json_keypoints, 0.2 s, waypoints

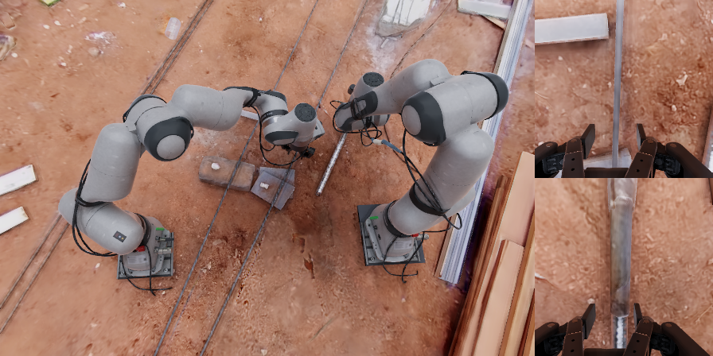R 427 -367 26, 0 0 -100, -46 -89 0, 52. L 302 -132 44, -1 -1 -100, -43 -91 1, 55. Camera -167 15 1263, 29 -2 -96, -5 -100 0
{"right": {"points": [426.3, -367.4, 145.8, 443.3, -335.4, 25.9, 410.0, -399.0, 25.7]}, "left": {"points": [302.8, -131.2, 163.6, 285.7, -166.1, 43.9, 317.8, -97.9, 43.2]}}

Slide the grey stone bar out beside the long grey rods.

{"right": {"points": [425.1, -367.1, 190.7, 442.1, -335.2, 70.7, 408.3, -399.2, 70.8]}, "left": {"points": [308.2, -124.9, 196.9, 292.8, -163.0, 77.6, 317.1, -88.8, 76.2]}}
